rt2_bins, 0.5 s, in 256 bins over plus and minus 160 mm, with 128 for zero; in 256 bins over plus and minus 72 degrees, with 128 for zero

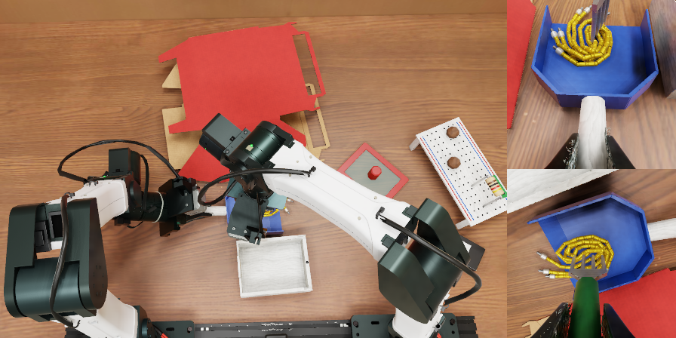R 252 20 125, 4 -1 -100, 28 96 1, 17. L 249 131 41, 6 -81 -58, -100 -8 2, 18. Camera 29 36 910, 33 -1 -94, -3 -100 0

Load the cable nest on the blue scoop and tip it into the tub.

0 129 129 128 128 128 128 255 128 128 128 128 128 128 255
